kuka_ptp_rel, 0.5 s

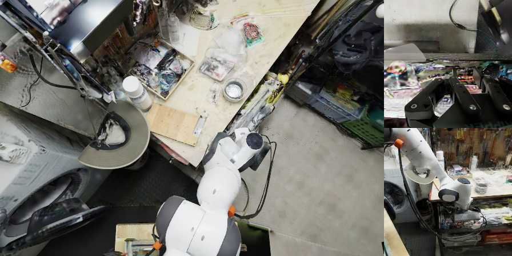R joints -16 37 -14 -115 20 150 -99, 507 -311 -141, 0 0 -100, -80 60 0, 35. Camera 369 -73 1013, 23 0 -97, -1 -100 0

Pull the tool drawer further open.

PTP_REL {A1 -4.88, A2 1.15, A3 0.70, A4 0.00, A5 0.44, A6 1.12, A7 -4.75}
GRIP(35.9)
